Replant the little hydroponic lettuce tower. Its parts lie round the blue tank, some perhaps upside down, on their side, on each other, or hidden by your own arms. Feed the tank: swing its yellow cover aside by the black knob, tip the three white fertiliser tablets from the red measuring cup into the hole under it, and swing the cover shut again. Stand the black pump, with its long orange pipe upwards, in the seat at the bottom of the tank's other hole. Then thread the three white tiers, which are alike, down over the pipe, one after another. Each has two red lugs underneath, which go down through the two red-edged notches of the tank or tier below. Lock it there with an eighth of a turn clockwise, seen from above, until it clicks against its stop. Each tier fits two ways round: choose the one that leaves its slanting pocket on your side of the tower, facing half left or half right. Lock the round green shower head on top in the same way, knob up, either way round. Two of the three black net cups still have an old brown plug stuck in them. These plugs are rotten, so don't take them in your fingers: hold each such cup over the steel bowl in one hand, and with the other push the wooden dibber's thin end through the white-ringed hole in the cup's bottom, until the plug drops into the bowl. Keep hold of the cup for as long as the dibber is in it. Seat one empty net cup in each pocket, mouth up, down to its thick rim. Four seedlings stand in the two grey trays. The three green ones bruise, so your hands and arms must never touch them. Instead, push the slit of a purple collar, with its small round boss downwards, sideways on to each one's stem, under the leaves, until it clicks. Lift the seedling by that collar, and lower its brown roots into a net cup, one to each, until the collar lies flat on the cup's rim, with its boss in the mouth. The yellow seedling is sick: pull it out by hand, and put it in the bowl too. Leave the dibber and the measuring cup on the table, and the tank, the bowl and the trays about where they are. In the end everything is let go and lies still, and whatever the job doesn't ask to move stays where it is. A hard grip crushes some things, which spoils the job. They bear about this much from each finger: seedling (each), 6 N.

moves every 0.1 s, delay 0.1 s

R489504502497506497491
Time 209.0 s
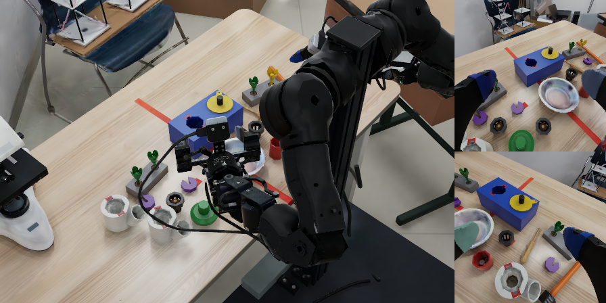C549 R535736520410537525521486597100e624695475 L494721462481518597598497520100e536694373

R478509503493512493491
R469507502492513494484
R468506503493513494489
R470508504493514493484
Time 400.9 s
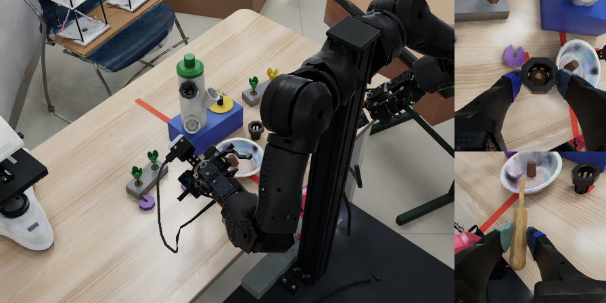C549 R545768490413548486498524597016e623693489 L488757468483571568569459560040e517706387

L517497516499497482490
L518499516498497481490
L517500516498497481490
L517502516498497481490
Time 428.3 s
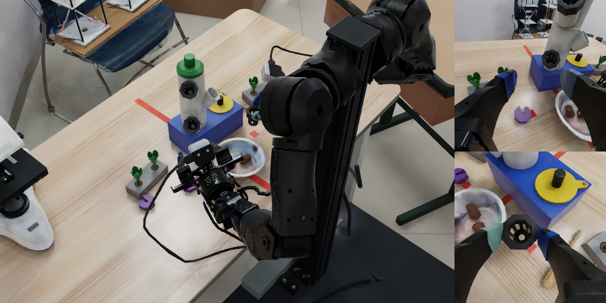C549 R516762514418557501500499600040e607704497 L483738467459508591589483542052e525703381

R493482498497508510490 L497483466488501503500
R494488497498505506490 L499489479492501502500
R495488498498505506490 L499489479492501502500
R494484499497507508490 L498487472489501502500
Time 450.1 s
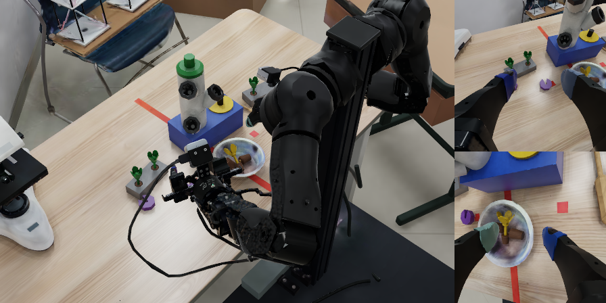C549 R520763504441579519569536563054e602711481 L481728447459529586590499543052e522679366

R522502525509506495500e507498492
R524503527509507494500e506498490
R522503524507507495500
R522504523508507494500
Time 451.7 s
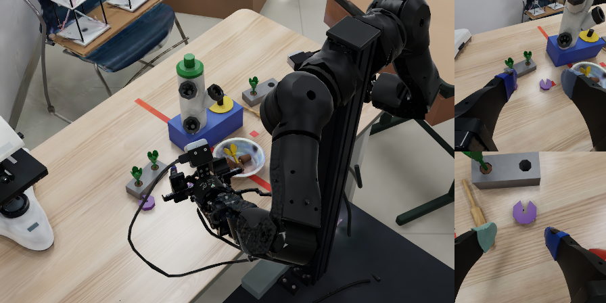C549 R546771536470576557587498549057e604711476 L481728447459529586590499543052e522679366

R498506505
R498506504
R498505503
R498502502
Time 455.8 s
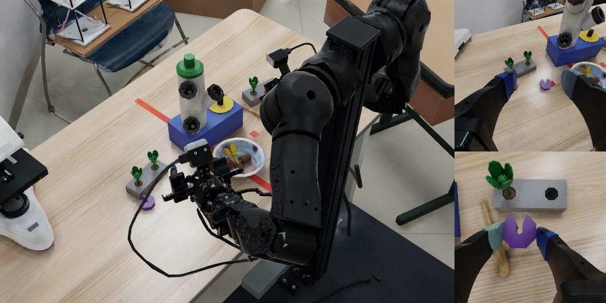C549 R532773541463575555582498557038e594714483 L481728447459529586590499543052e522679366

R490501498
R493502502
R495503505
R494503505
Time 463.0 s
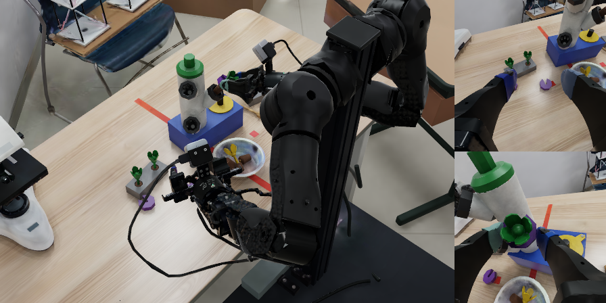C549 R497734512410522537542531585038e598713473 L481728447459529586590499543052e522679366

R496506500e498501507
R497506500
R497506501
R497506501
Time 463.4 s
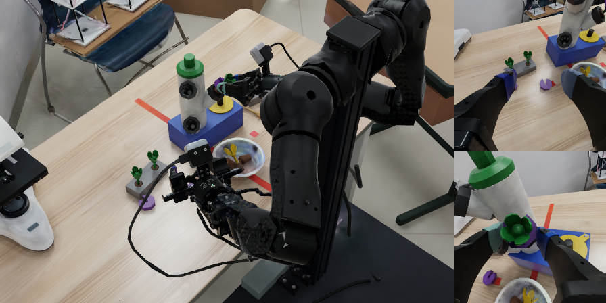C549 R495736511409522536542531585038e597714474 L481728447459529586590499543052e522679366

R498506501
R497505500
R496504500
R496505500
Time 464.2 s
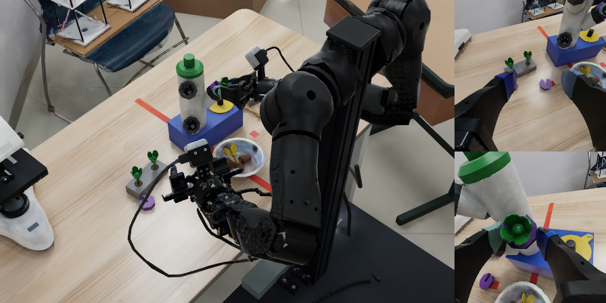C549 R493739512410521537542531585038e594714475 L481728447459529586590499543052e522679366

R501502500
R501502500
hold
R501501500499500499514
R501501500499500499513
R500501500500500499511
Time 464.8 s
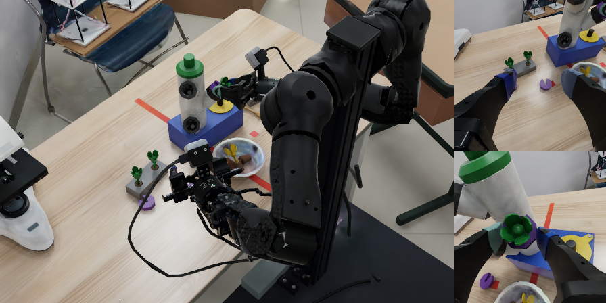C549 R493739512410522537542531585043e594714476 L481728447459529586590499543052e522679366

hold
hold
hold
R509496498
R515494496500500501500
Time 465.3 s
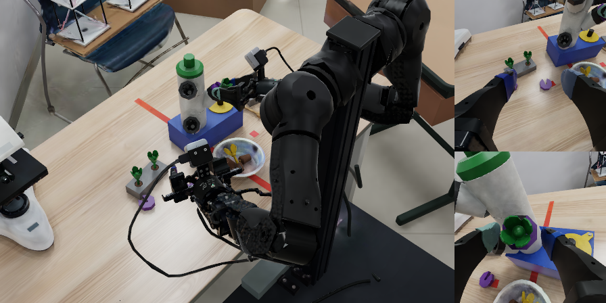C549 R493739511410522537542531585049e595714476 L481728447459529586590499543052e522679366

R515497496
R513498497
R511497497
R511498496
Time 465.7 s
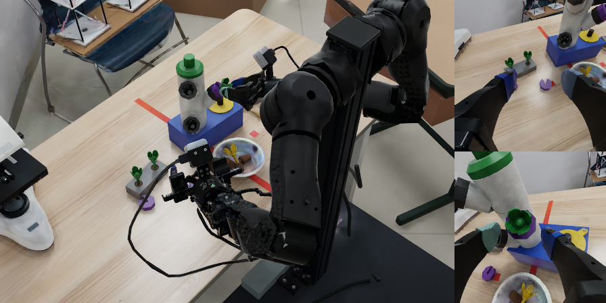C549 R498737510410522537542531585049e600713475 L481728447459529586590499543052e522679366

R509498497
R508498497
R508498498
R508498498
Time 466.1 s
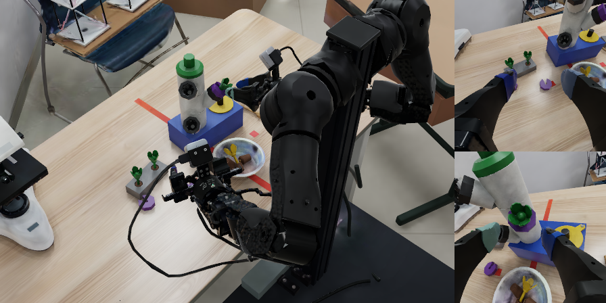C549 R501737509410522536542531585049e603711474 L481728447459529586590499543052e522679366

R507499498
R504499499
hold
hold
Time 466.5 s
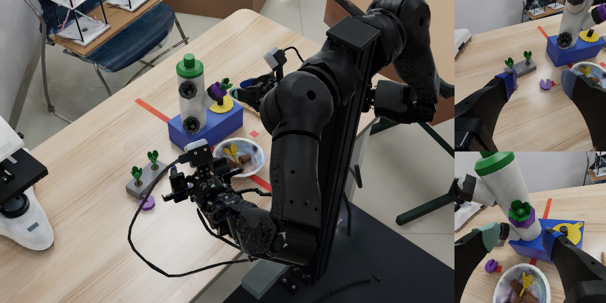C549 R503736508410522537542531585049e605710473 L481728447459529586590499543052e522680366

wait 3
R514498504503499498500 L502513505498499499505
R529497508506498496500 L504527511496498498505
R534497510507498496500 L504531512495497498500
R533497509507498496500 L503530512496496498500
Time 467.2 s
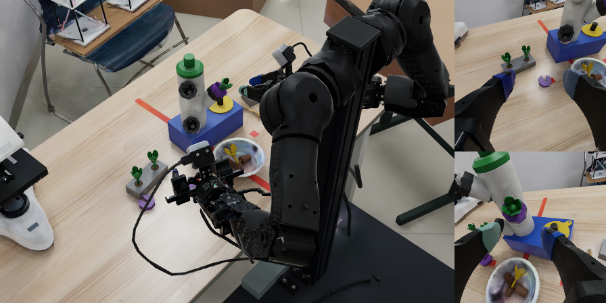C549 R510735510410523536542526587049e611707475 L482734450458532585589500545056e523685368

R534497510507498495500 L504531513496496498500
R534498510506498495500 L504530513496497498500
R534498510507498495500 L504530513495497498500
R535498510507498495500 L503531513495497497500
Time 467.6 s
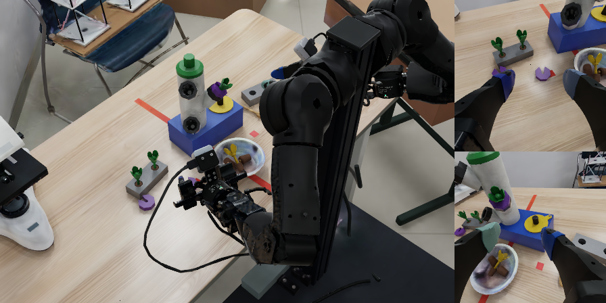C549 R524734515410525536540515590049e621698477 L484746455455538580587500549056e525694374

R534498509506498495500 L504530512496497497500
R534499509506498494500 L502529512496497498500
R532500509506498495500 L502527511496497498500
R528500508505499495500 L502523510497497499500
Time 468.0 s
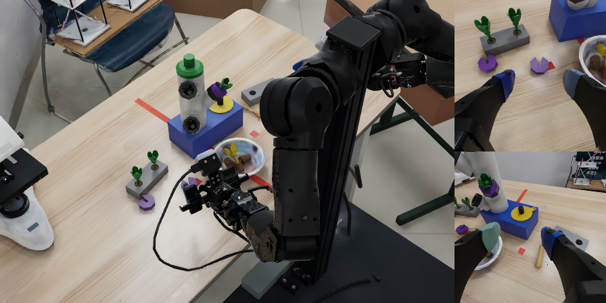C549 R537733519410527536538504592049e629687478 L486757460453545576585499553056e527702380

R523502507504500496500 L501519508497498499500
R513502504502500497500 L501511505
R506503502 L497508505
R502502501 L496509507
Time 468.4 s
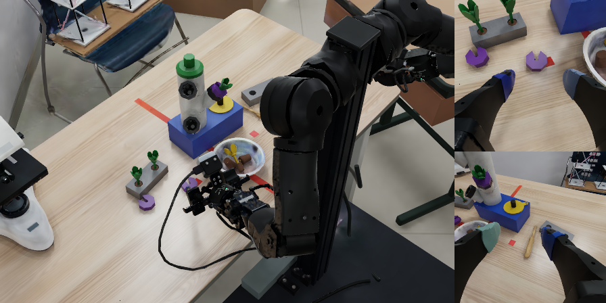C549 R544732521411528537538499593049e631681478 L486764462452548573583500555056e527706385

L496509508
L497507507
L498506506
L498506505
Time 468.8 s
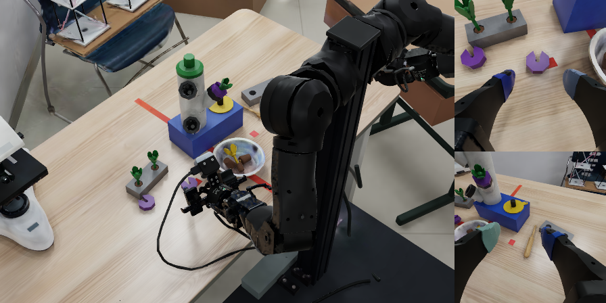C549 R544732521411528536538499593049e632681478 L485767465451548573583500556056e527709388

L498506505
L497506505
L498503504
L500501503
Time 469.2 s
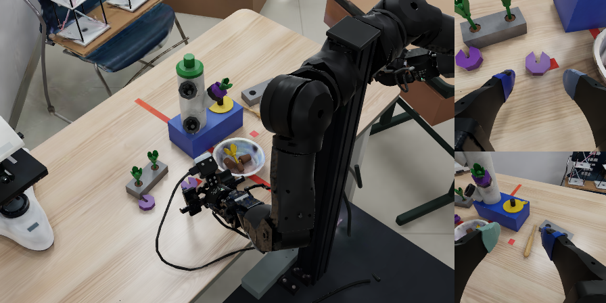C549 R544732521411529536538499593049e632681478 L484769466451548573583500556056e526710391

hold
hold
hold
hold
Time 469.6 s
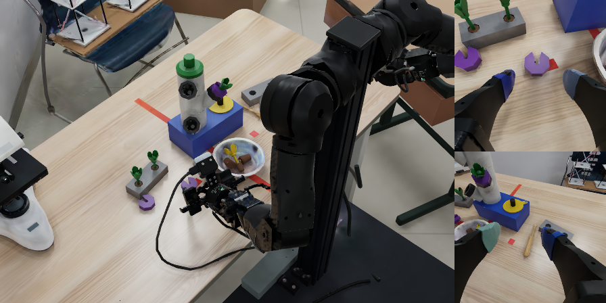C549 R544733521411529536538499593049e632681478 L484769467451548573583500556056e526711392

L496506506
L494512510
L493512510
L495511508
L496509506
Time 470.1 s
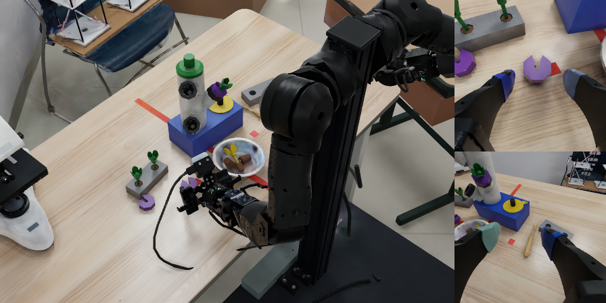C549 R544733521411529536538499593049e632681478 L482773470451548573583500556056e525713396

L497507506
L497506505
L498505504
L498505504
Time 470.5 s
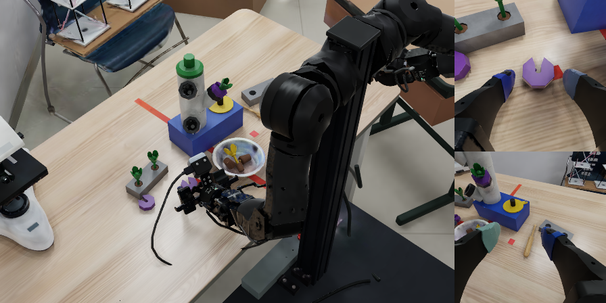C549 R544733521411529536538499593049e632681478 L480775472451548573583500556056e523714400

L497505504
L498504504
L499502502500501500460
L500501501500501500460
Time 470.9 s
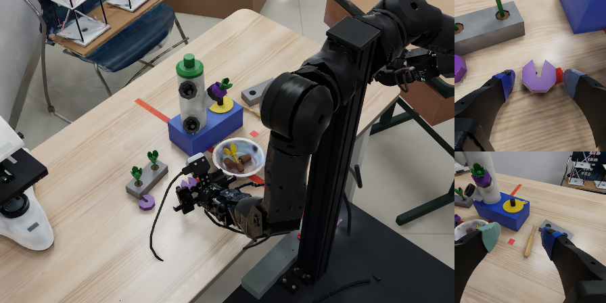C549 R544733521411529536538499593049e632681478 L479777473451548573583500555050e523715402

L500500500500500500460
L500500500500500500463
L500500500500500500463
L500500499500500500463
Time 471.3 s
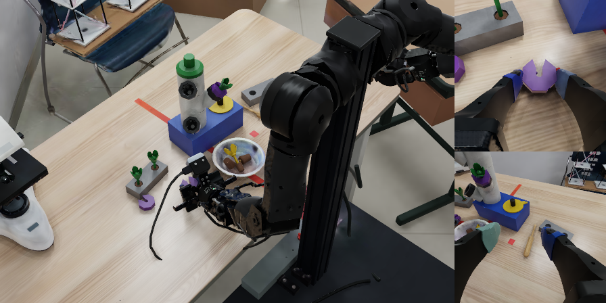C549 R544733521411529536538499593049e632681478 L479777474452548573583500555037e522715402

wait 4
L499491499
L498481498
L491472494500499500490
L484468490500497500490
L474478487500496501490
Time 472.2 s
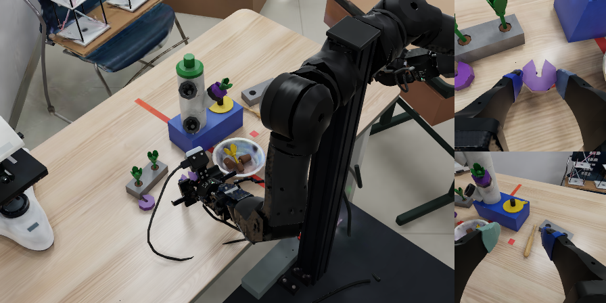C549 R544733521411529536538499593049e632681478 L478770472453549573584499555037e522713397

L469491485500497501490
L467500482499497500490
L467501483500496501490
L471501485500497501490
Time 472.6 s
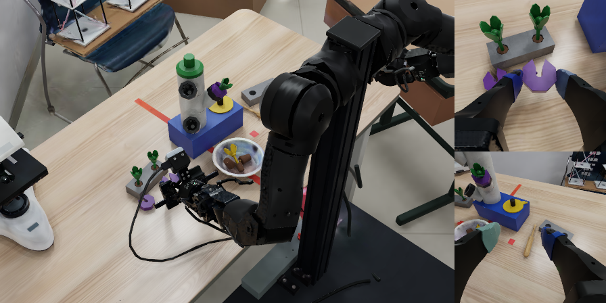C549 R544733521411529536538499593049e632681478 L467766467449549571581500558037e518711394

L476502488499497500490
L479500490
L484500492
L490500494
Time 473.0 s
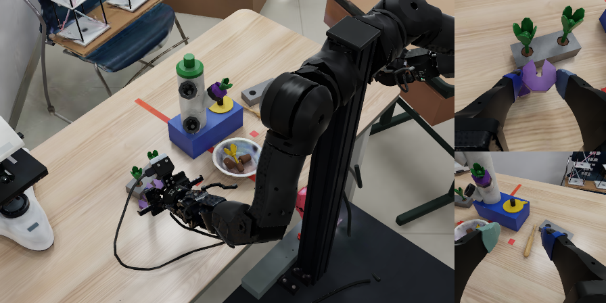C549 R544733521411529536538499593049e632681478 L459767463447549570580500560037e515710395

L493502500
L494503504
L493503505
L495503506
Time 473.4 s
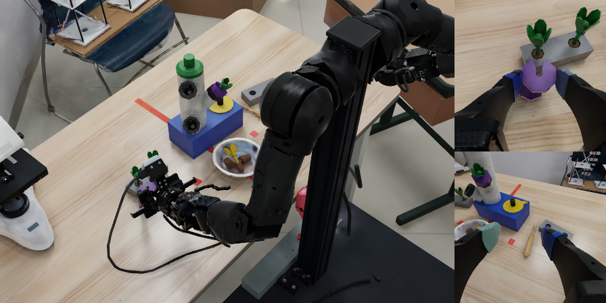C549 R544733521411529536538499593049e632681478 L456767462446549569579501561037e513710396

L496504506
L496504506
L498503504
L499501502
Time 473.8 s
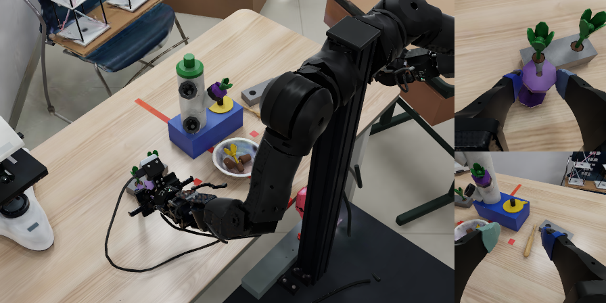C549 R544733521411529536538499593049e632681478 L454769464446549569579501561037e512711399

hold
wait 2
L499501504
L497502506
L497502506
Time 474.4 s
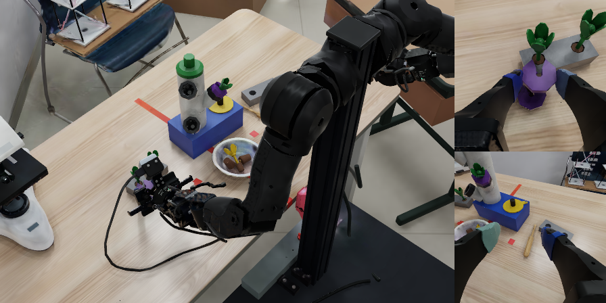C549 R544733521411529536538499593049e632681478 L454769465446549569579501561037e512711400

L496502505
L496502505
L497501505501500500490
L497501505
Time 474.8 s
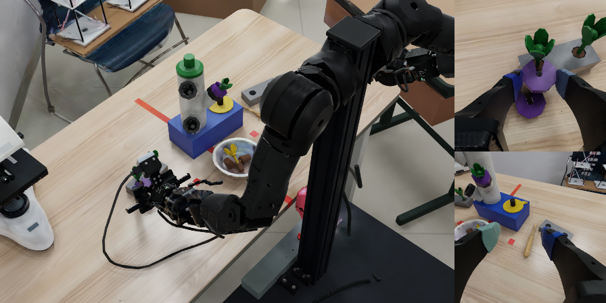C549 R544733521411529536538499593049e632681478 L452770467446548569579501561037e510712403

L496502505
L496501505
L496500505
L497500505
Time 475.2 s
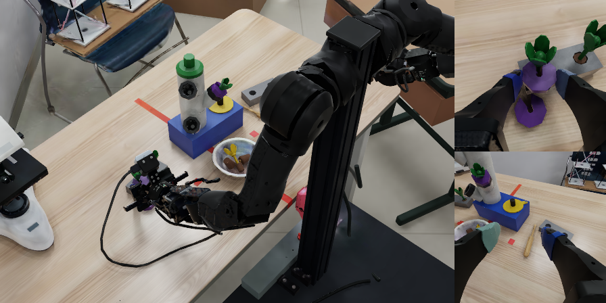C549 R544733521411529536538499593049e632681478 L451770469446548569579500561037e509712405

L497500505
L497500504
L497501504
L497500506
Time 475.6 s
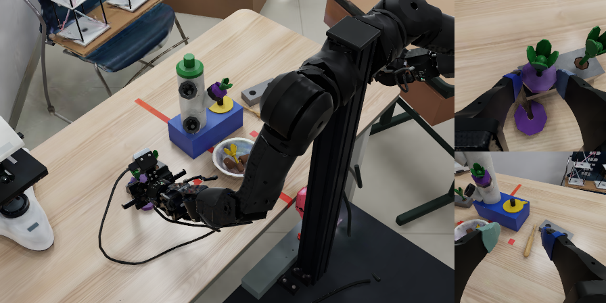C549 R544733521411529536538499593049e632681478 L450770471446548569579500561037e508712407

L497500506
L498500504
hold
hold
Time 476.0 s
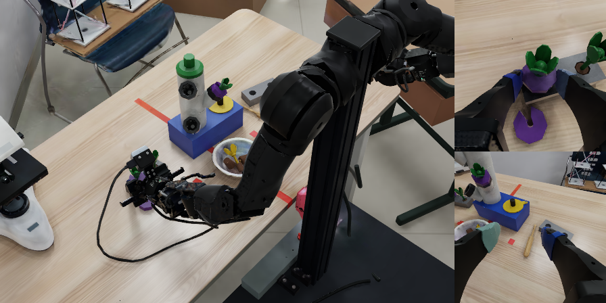C549 R544733521411529536538499593049e632681478 L449770472446548569579500561037e507712408

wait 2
L500497498499499499490
L500494495
L500488496
L499485497
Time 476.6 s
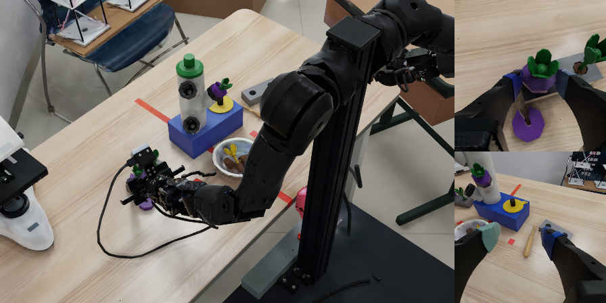C549 R544733521411529536538499593049e632681478 L449769472447549569579500561037e508712407

L499482498
L499480498
L501473499502499501490
L504465501504500501490
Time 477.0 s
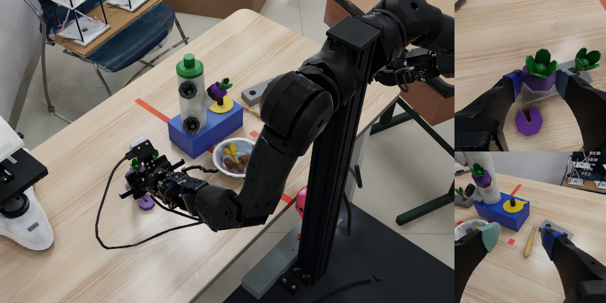C549 R544733521411529536538499593049e632681478 L450762472447549569579500561037e509711402

L515457507510501501490
L524453511516502501490
L531460513519502500490
L531467513519501499490
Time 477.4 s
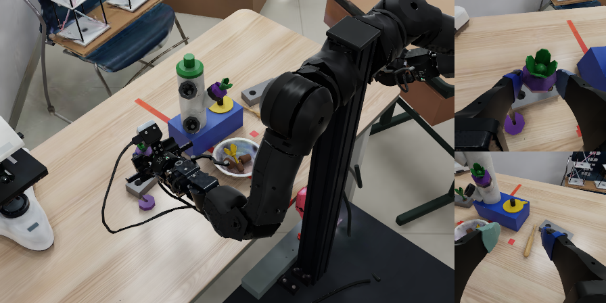C549 R544733521411529536538499593049e632681478 L456746475448538577581491558037e513710396

L531476512518501498490
L531479512518501498490
L521488508512500498490
L522491508512500498490
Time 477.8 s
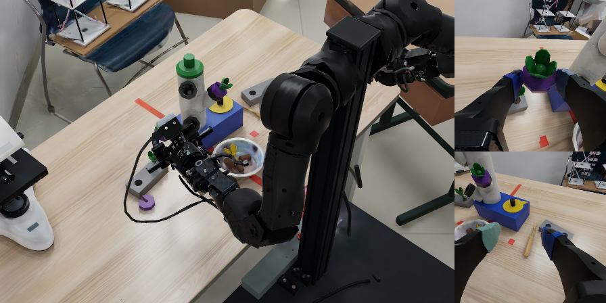C549 R544733521411529536538499593049e632681478 L467737480450519584581477554037e520711394

L525491509515499499490
L521497507510500498490
L516504506508499498490
L514505506509498498490
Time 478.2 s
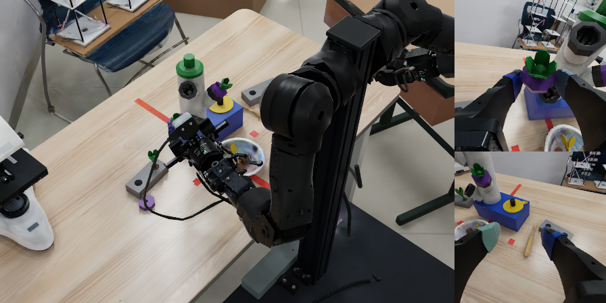C549 R544733521411529536538499593049e632681478 L475733484449505586581467549037e526713396

L517508507509498497490
L513506505507499498490
L507507504503499499490
L503507504
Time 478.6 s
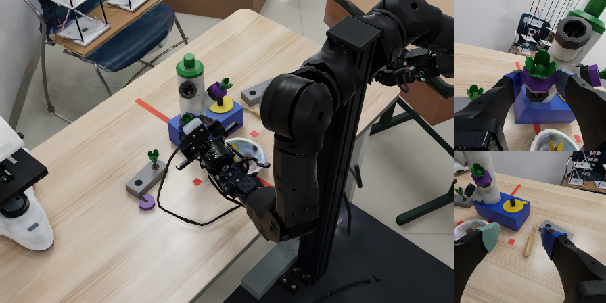C549 R544733521411529536538499593049e632681478 L480735486448497585579460547037e529714399

L501506505
L500506505501500500490
L500506505
L501506505
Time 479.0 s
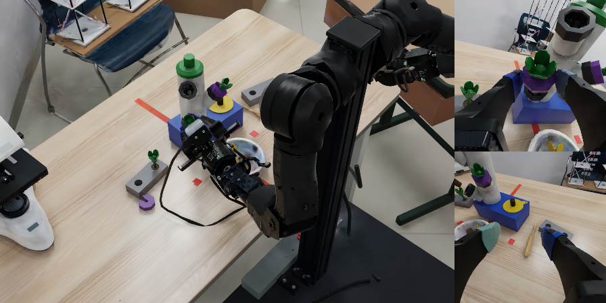C549 R544733521411529536538499593049e632681478 L481738488447496585578459547037e529715402

L501504503
L500502501
hold
hold
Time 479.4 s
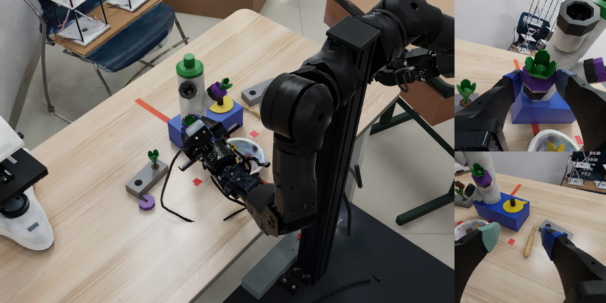C549 R544733521411529536538499593049e632681478 L481739489447496585578459547037e529715403

hold
L499502501501501500490
L498504503502501500490
L498505503
L499505503
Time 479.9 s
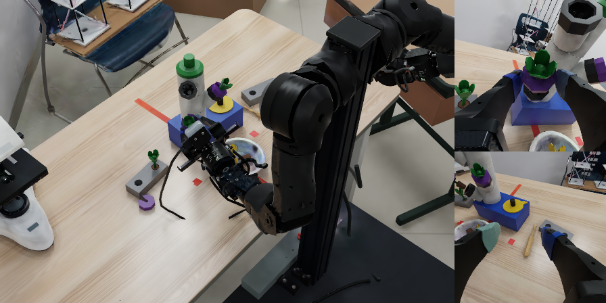C549 R544733521411529536538499593049e632681478 L481740490448495585579458545037e528716404

L500505504
L500504504
L501505504
L500506504
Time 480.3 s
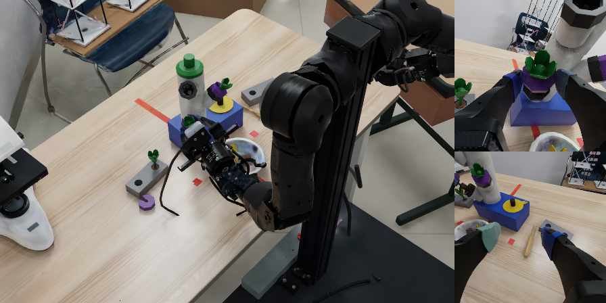C549 R544733521411529536538499593049e632681478 L481742491448494585579458545037e528716407

L500505503
L500504503
L501505504
L501505504
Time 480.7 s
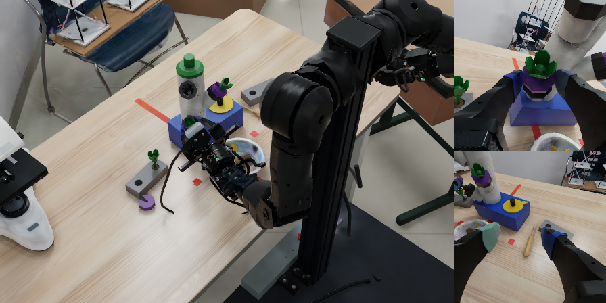C549 R544733521411529536538499593049e632681478 L481744493448494585579458545037e527717409

L500505503e493500503
L500505503e492500503
L500505503
L499505502
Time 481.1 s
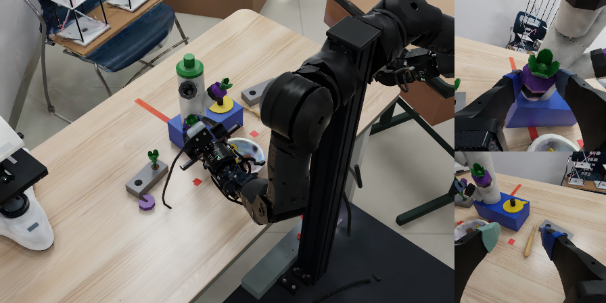C549 R544733521411529536538499593049e632681478 L482745495449494586579458544037e525717411

L498505502
L499505503
L499505503
L500503502
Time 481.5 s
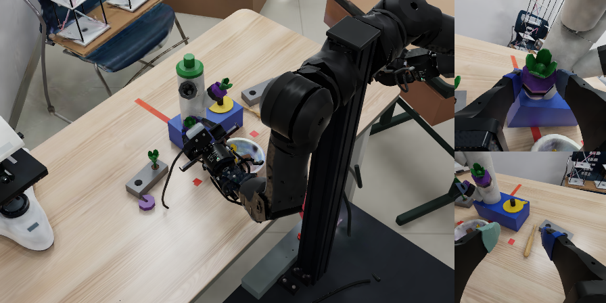C549 R544733521411529536538499593049e632681478 L481747495448494585579458545037e525717412

hold
hold
hold
L501500500500501500514
L501500500500501500513
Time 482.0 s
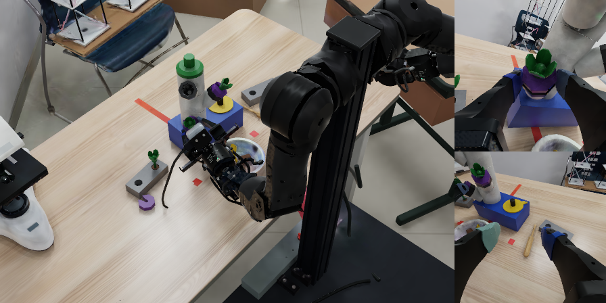C549 R544733521411529536538499593049e632681478 L481747496448494585579458545038e524717413

L500501500500501500512
hold
hold
hold
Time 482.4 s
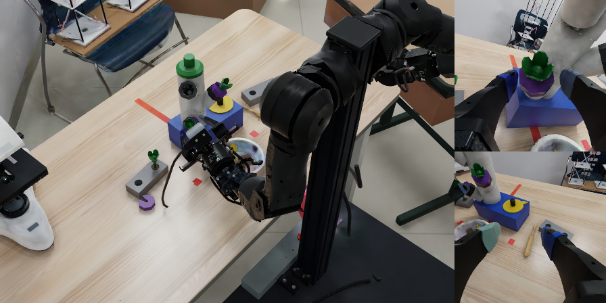C549 R544733521411529536538499593049e632681478 L481747496449494586579458544049e524717413

hold
L504500491
L507501485500499500500
L507502485
L506501488
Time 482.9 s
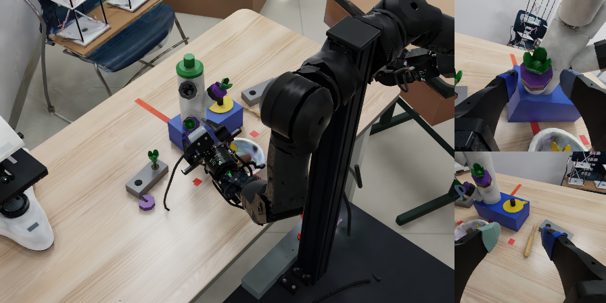C549 R544733521411529536538499593049e632681478 L483748493449494586579458544049e525717410

L505499489
L505500489
L504500491
L504500492
